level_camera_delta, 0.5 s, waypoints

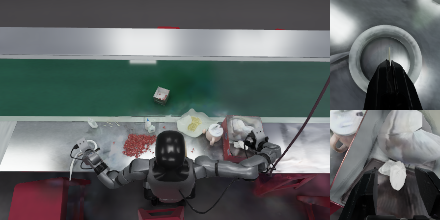R 460 992 353, -21 79 57, 94 1 34, 44. L -436 1128 347, -37 76 54, 82 -1 57, 1. Camera 1167, 1 88 47, 100 -1 0

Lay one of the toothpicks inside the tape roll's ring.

R500500500500500500501 L493515500498500500499
